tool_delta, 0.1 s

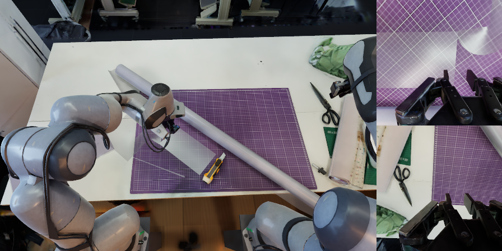R 551 652 456, -2 99 17, -99 0 -11, 31. L -101 988 475, 0 100 0, -79 0 62, 39. Camera 1056, 0 89 45, 100 0 0

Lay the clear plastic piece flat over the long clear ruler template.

R500500500500500500501 L502499501500500500499
